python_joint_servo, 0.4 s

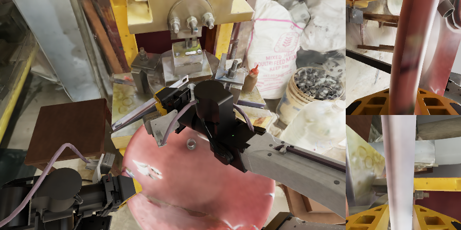R joints 41 77 43 19 -12 -85, 294 35 937, 56 79 -24, 26 11 96, 21. L joints -68 17 20 -35 0 -91, 84 78 848, 34 -78 -53, 22 -48 85, 15. Camera -34 -43 1351, 56 8 -82, 7 -100 -4
right.servo_j([0.724, 1.343, 0.746, 0.337, -0.216, -1.484])
right.gripper.move(0.021)
left.servo_j([-1.181, 0.294, 0.344, -0.608, -0.007, -1.588])
left.gripper.move(0.015)

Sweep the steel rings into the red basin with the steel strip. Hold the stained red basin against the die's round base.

right.servo_j([0.854, 1.441, 0.818, 0.328, 0.194, -1.374])
right.gripper.move(0.000)
left.gripper.move(0.000)
